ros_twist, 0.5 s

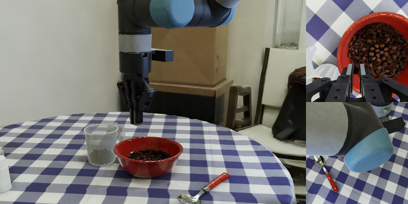R 617 -203 122, -1 0 -100, -87 49 1, 8. Camera 272 524 351, 37 -90 -23, -92 -38 0

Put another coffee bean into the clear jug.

twist: {linear: {x: 0.141, y: 0.026, z: -0.005}, angular: {x: 0.00, y: 0.00, z: 0.00}}
gripper: {position: 0.000}
